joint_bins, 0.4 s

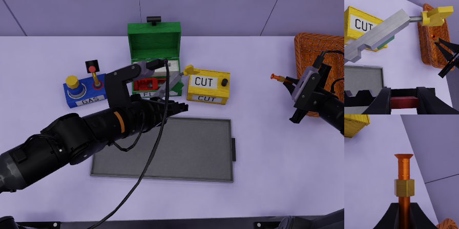R joints -31 97 -41 -83 -46 -16, 394 -354 148, 77 37 -52, 63 -31 71, 9. L joints -52 79 -58 5 18 -64, 256 -15 285, 50 -62 -61, -12 -75 65, 22. Camera -4 -6 855, 39 -4 -92, -1 -100 4

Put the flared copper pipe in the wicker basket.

118 146 99 111 135 134 0 128 128 128 128 128 128 0
